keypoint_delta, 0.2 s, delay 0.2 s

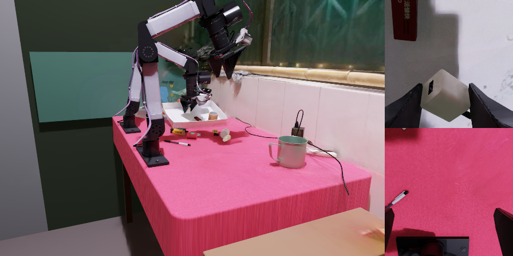R 117 57 1034, 42 89 17, 37 0 -93, 87. L -22 280 1506, 4 100 8, -77 8 -63, 38. Camera 357, 0 25 97, 100 0 0

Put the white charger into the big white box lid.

R500500500500500500500500500 L500527506527498527467504478
